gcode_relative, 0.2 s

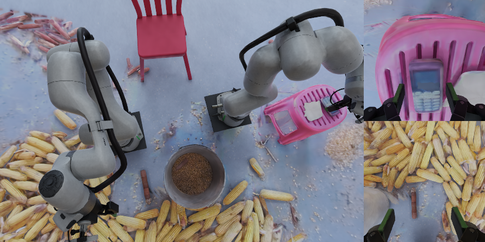R 346 -390 516, 47 2 -88, -2 -100 -3, 91. L 110 796 333, -3 -1 -100, 21 -98 0, 71. Camera 220 -47 1388, -20 5 -98, 23 97 0

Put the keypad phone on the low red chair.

T2 G91 G1 X-0.1 Y-0.1 Z-2.5 A-0.1 B-0.1 C0.2 S70.5
